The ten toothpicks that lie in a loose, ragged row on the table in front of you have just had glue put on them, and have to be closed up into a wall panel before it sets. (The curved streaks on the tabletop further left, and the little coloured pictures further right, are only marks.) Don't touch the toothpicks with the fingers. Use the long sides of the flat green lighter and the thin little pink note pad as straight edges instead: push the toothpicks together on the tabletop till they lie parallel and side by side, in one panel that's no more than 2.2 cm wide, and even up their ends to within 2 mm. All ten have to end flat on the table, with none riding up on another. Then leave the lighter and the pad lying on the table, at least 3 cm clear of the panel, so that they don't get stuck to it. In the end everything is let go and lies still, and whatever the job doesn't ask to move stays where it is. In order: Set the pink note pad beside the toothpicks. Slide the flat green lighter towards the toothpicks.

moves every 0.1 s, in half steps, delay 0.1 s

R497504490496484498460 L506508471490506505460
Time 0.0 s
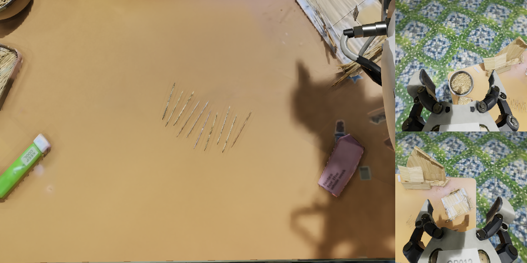C571 R515636331494557582600499509127e517632208 L397626360519557580597499477126e367618239

R493506482490468499460 L512516443478512508460
R503508480488466497460 L517520435476516508460
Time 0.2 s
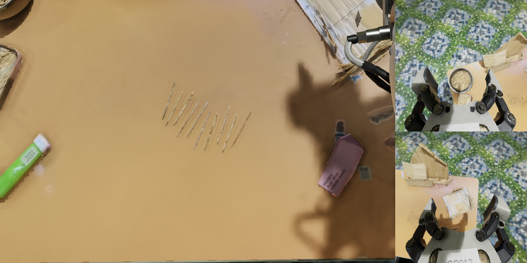C571 R513637329486559579598500518104e520632209 L397628356520562576597499475104e366618239

R503506482490466497460 L516522437477516510460
R503508482490466495462 L514528437477514510460
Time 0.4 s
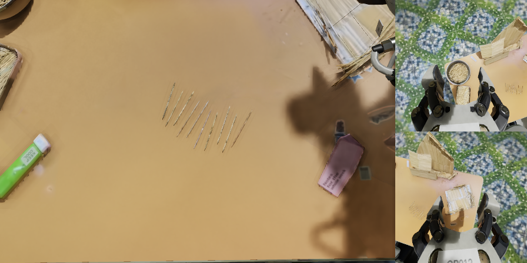C571 R512638327476563574595500531075e525631210 L399630349523569569595499469075e365618238

R503510482489466493477e575474513 L516528437478514508472
R501510482489466493492e585468512 L516532437479514510488e458484495
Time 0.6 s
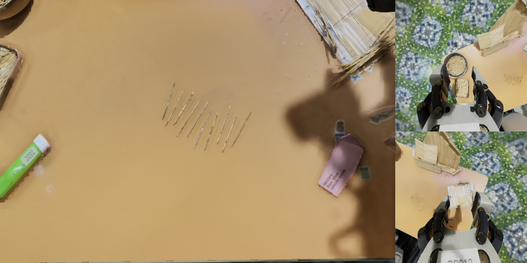C571 R511638325467566568590500543050e530629211 L401633343524575561594499465048e363617237

R501514480489464491500 L514534439479514510500e448478500
R499516480491464491500 L512536439479514512500
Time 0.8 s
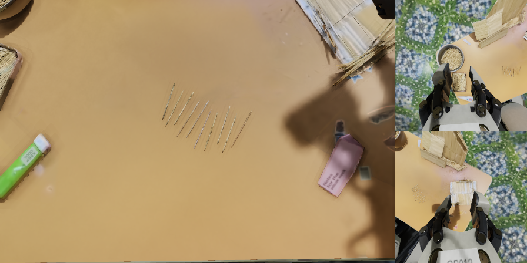C571 R511639323460569560584500555045e538626213 L402636336524581554592499460041e360616237

R497514480491464493500e573454517 L514536441479514512500
R497516480491464491500e582444518 L514538439479514512500e462478507
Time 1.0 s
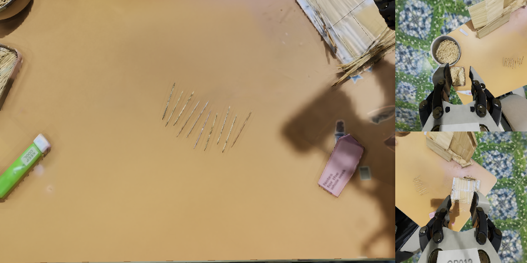C571 R510641321454572553575500566045e544623215 L403640330523586546590499456041e356614237

R500520478491464487500 L514538439481514511500e441462516
R496518478491464491500 L510538443481514515500
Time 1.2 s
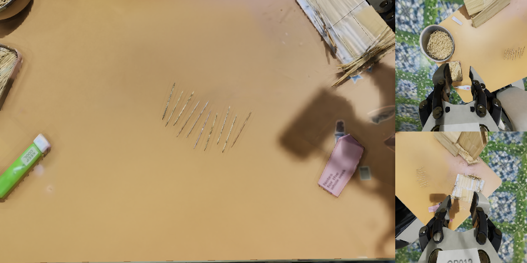C571 R510642318450575544566499575045e552618217 L405644323522590538588499452041e353612238

R497516480493464490500e550450528 L512540443481514513500
R499516482493464488500e552444530 L510542443481514513500
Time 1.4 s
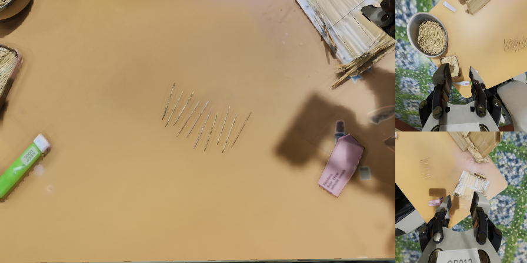C571 R509644316447577535555500584045e556614220 L406648318520593531585499448041e347608240

R498520478493464486500 L508544443481514515500e466458533
R496518478495464488500 L508544443483514515500e475462536
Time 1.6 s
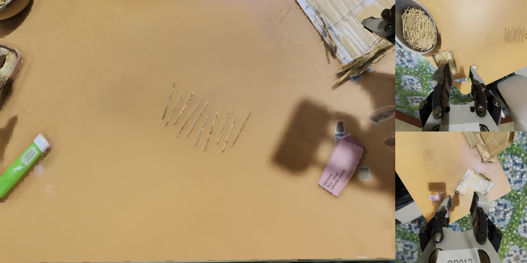C571 R509645314446580526543500590045e560609223 L408652311517596523583499444041e344605242

R497518480497464488500e522462532 L508544445483512515500
R497518482497464488500e525458534 L510544445483512515500
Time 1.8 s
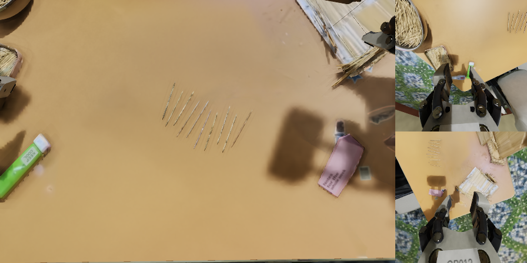C571 R508647311446583518530499595045e562606226 L409656306513598516580500440041e342602246

R498520478497464486500 L510544445483514515500
R496518478497464486500 L508546445483514515500
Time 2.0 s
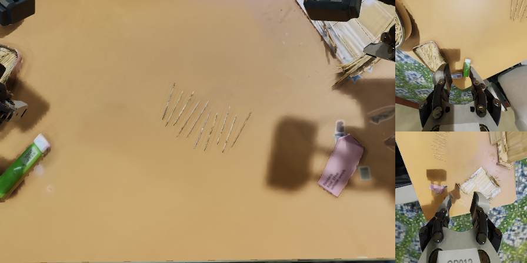C571 R507649309448585510517499599045e565600230 L410661300509599510578500437041e342600249

R506522475499462484500 L506546445483512515500
R508524473499460484500e527344572 L504528468491506509500
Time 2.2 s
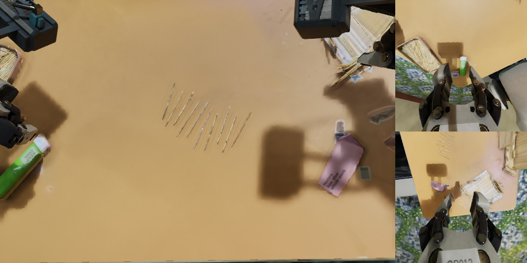C571 R505650308449586504506499600045e569591234 L411665294504600504575500433041e343598252

R516528469499456482500e508342578 L501508492
R523532464500452478500e495352577 Le492470527
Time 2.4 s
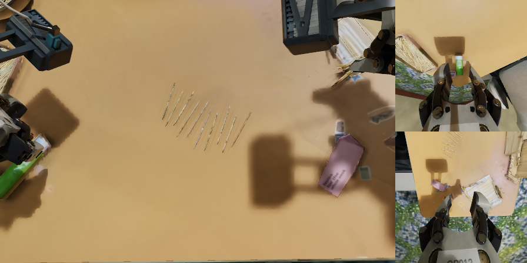C571 R502651306451587500496498600045e571582240 L411668292501600501573500432041e343597254

R529534464502448476500e483366573 Le490464531
R533532464502446474500e475384568 L490500505
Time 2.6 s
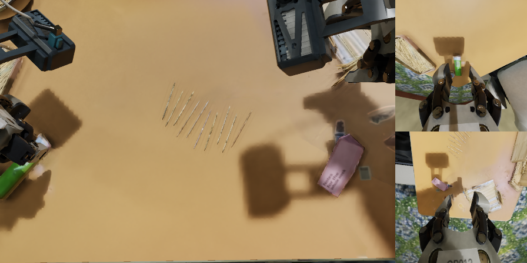C571 R501654304454589495483498599045e571573246 L412668291502600500574499432041e343595256

R534530466502448476500e470412558 L496500500
R522524474505458482500
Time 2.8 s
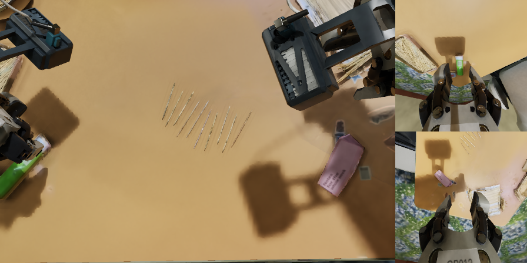C571 R503657301463592488465498593045e568564252 L411668292501600501573500432041e342594257

R504520478505464486500 Le494464529
R494520474505464490500e478482528 Le492458533
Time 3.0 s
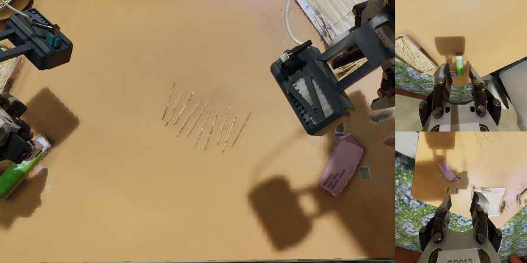C571 R505659299471595485451499587045e566559255 L412668291502600501574499432041e342593258

R494520476505462492500 L490500505
R496522476505462490500
